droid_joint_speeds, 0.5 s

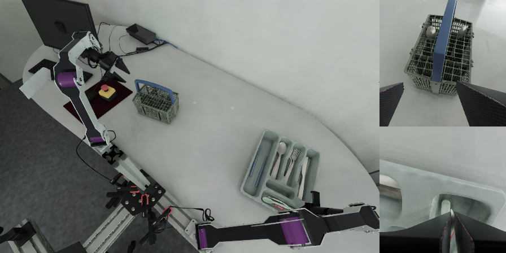R joints -45 138 111 -75 -12 21, 313 -559 43, 0 29 -96, -92 -38 -11, 4. L joints 45 110 97 -91 42 111, 314 433 212, 35 -60 -72, -87 -50 0, 59. Camera -6 -250 816, 41 33 -85, 62 -78 -1

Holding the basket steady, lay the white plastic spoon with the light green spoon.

[0.00, 0.00, 0.00, 0.00, 0.00, 0.00, 0.84, 0.00, 0.00, 0.00, 0.00, 0.00, 0.00, 0.33]
